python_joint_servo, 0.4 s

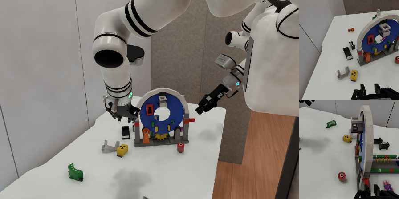R joints 29 92 -17 134 -39 -89 276, 218 -92 136, 62 33 -71, 45 -89 -2, 15. L joints -46 -50 -24 -74 -157 45 -76, 396 207 212, 24 -60 -76, -97 -18 -16, 25. Camera 117 763 515, 32 -88 -37, -94 -34 0
right.servo_j([0.507, 1.600, -0.293, 2.335, -0.677, -1.560, 4.818])
right.gripper.move(0.015)
left.servo_j([-0.796, -0.879, -0.427, -1.283, -2.734, 0.788, -1.326])
left.gripper.move(0.025)

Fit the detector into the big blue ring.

right.gripper.move(0.014)
left.servo_j([-0.914, -0.889, -0.262, -1.344, -2.686, 0.560, -1.702])
left.gripper.move(0.024)
